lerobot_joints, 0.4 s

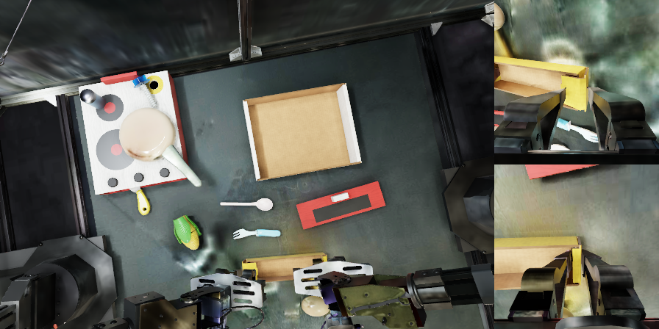R joints 9 22 15 1 57 -76, -62 -86 17, -1 -8 -100, -11 -99 8, 8. L joints -8 6 40 4 19 86, -48 88 35, -5 -42 -91, 12 90 -42, 23. Camera 131 54 767, 7 -2 -100, -19 -98 0
{"right_j1.pos": 9.3, "right_j2.pos": 21.8, "right_j3.pos": 14.9, "right_j4.pos": 1.1, "right_j5.pos": 57.1, "right_j6.pos": -75.8, "right_grip.pos": 12, "left_j1.pos": -8.0, "left_j2.pos": 5.8, "left_j3.pos": 39.9, "left_j4.pos": 3.5, "left_j5.pos": 19.2, "left_j6.pos": 85.7, "left_grip.pos": 36}

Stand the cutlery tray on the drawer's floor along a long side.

{"right_j1.pos": 9.3, "right_j2.pos": 21.8, "right_j3.pos": 14.9, "right_j4.pos": 1.1, "right_j5.pos": 57.1, "right_j6.pos": -75.8, "right_grip.pos": 0, "left_j1.pos": -7.7, "left_j2.pos": 12.7, "left_j3.pos": 27.7, "left_j4.pos": 0.7, "left_j5.pos": 39.0, "left_j6.pos": 88.2, "left_grip.pos": 27}
